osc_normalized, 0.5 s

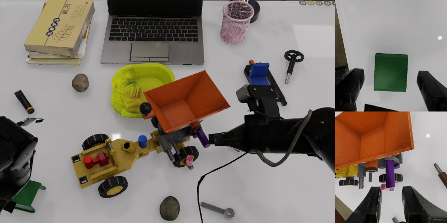R 340 -151 138, 38 59 -71, 33 -81 -49, 25. L 275 268 69, 8 31 -95, 97 -24 0, 68. Camera 6 -37 726, 56 -1 -83, -1 -100 0

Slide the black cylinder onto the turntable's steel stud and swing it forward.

[0.000, 0.000, 0.000, 0.000, 0.000, 0.000, 0.46, -0.001, 0.000, -0.002, 0.000, 0.000, 0.000, -0.54]
